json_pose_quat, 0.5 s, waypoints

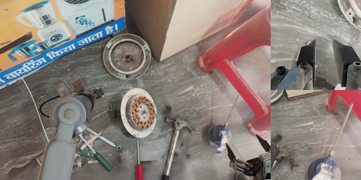R 302 -320 248, 79 24 -57, 29 -96 0, 101. L 461 157 139, 41 -14 -90, 50 -79 35, 19. Camera 258 13 1104, 22 1 -98, 4 -100 0
{"right": {"position": [0.302, -0.320, 0.248], "rotation": [0.068, -0.876, -0.131, -0.460], "gripper": 0.101}, "left": {"position": [0.461, 0.157, 0.139], "rotation": [0.130, 0.930, 0.295, 0.178], "gripper": 0.019}}

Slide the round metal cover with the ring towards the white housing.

{"left": {"position": [0.554, 0.132, 0.067], "rotation": [0.167, 0.867, 0.469, 0.003]}}
